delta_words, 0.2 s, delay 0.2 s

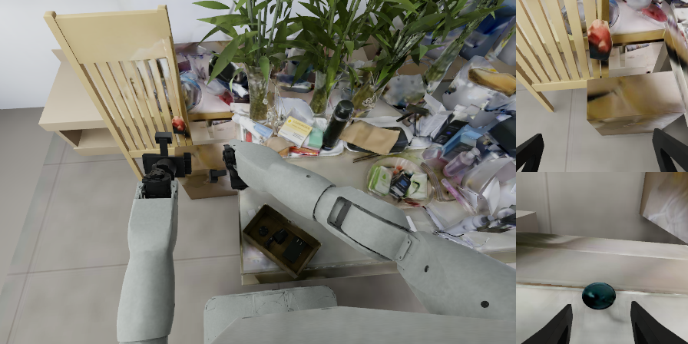R -60 875 390, 1 100 -1, -16 1 99, 47. L -276 713 409, -15 62 77, 99 14 8, 89. Base. Head -6 63. Camera 1324, 0 90 45, 100 -1 0

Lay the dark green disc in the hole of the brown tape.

R left 5 down 9 near 2 tipnear 1 cw 1 close 1 L right 0 tipaway 0 B500500500
